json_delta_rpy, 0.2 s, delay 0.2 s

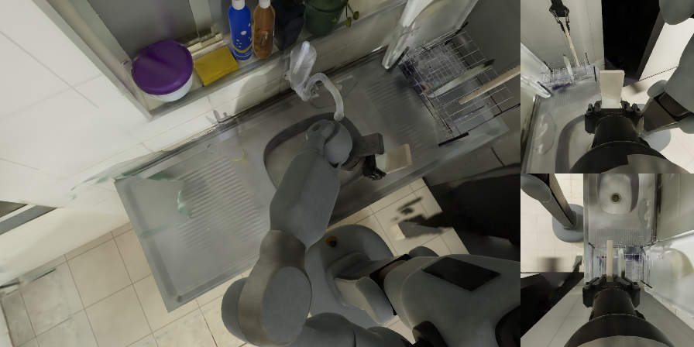R 423 -566 337, 3 6 -100, 100 0 3, 17. L 365 -67 275, -29 -65 -70, -91 41 0, 58. Camera 362 340 1076, 17 -10 -98, -46 -89 1

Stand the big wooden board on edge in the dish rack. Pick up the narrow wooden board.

{"right": {"position": {"x": 0.5, "y": -0.6, "z": -2.6}, "rotation": {"roll": 0.1, "pitch": 0.4, "yaw": -0.1}, "grip": 0.00}, "left": {"grip": 0.17}}
